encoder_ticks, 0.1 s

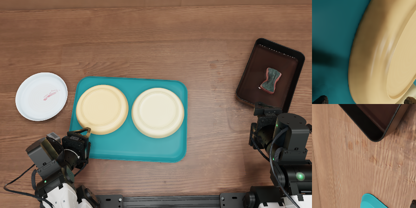R joints 0 36 31 -37 -3 90, 244 -246 170, 76 2 -65, -65 -2 -76, 70. L joints 33 43 11 -23 36 -54, 211 265 62, 71 -26 -65, 64 -13 75, 54. Camera 27 41 900, 33 0 -94, -2 -100 -1
2049,2463,2401,1626,2016,3066,70,2418,2540,2171,1783,2459,1428,54

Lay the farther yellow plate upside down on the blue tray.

2049,2463,2401,1626,2016,3066,70,2437,2496,2332,1590,2471,1484,54
